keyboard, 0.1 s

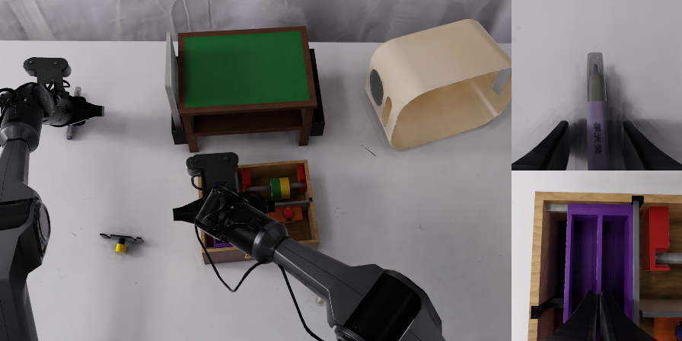R -54 909 385, -4 91 42, 100 0 9, 3. L -369 958 615, 1 87 50, 100 1 -3, 37. Camera 972, 0 89 45, 100 0 0

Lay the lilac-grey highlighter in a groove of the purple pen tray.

R> x3 L> x37
